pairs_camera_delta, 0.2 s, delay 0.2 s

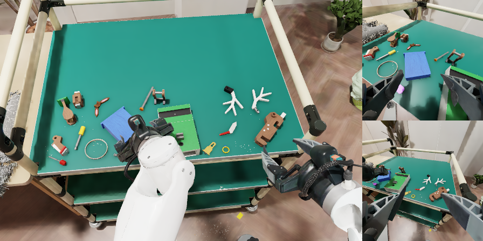R 217 58 623, -33 -43 84, 92 -33 20, 86. L -116 35 765, -35 -22 91, 84 -51 20, 84. Camera 746, 1 -51 -86

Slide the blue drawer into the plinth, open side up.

R: position x=+0 y=+0 z=+0 | L: position x=-11 y=-5 z=+8 rotation rx=-3.3 ry=-5.0 rz=-5.3 grip=+1
